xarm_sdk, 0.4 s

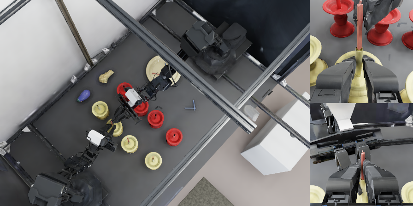R 95 136 166, 15 98 -15, 99 -15 0, 3. L 97 153 104, 22 -90 -37, -97 -23 0, 8. Camera -250 230 1462, 20 -20 -96, -72 -69 0
right.set_servo_cartesian([95.0, 135.8, 166.2, 178.5, -81.1, 83.0])
right.set_gripper_position(45)
left.set_servo_cartesian([96.5, 152.6, 103.9, -179.9, -68.5, -76.6])
left.set_gripper_position(112)

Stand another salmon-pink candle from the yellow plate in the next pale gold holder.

right.set_servo_cartesian([94.5, 135.4, 161.1, 177.7, -80.6, 83.9])
right.set_gripper_position(0)
left.set_servo_cartesian([96.4, 152.7, 104.1, -180.0, -68.4, -76.5])
left.set_gripper_position(0)
